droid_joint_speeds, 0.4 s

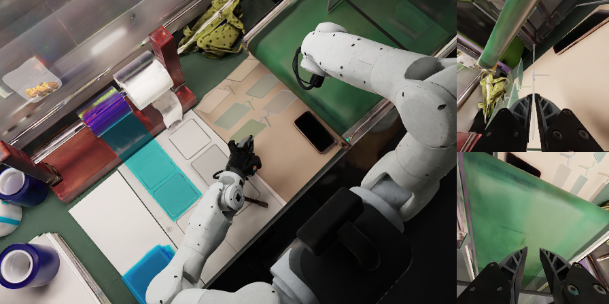R joints -100 88 76 -121 43 -1 41, 342 -407 341, 11 -53 -84, 94 33 -8, 21. L joints 50 -59 -3 -94 6 5 2, 377 -148 70, 39 -85 -36, -70 -2 -72, 3. Camera 129 176 1225, 22 -20 -96, -68 -74 0

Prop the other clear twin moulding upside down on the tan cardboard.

[0.00, 0.00, 0.00, 0.00, 0.00, 0.00, 0.00, 0.72, 0.00, 0.00, 0.00, 0.00, 0.00, 0.00, 0.00, 1.00]
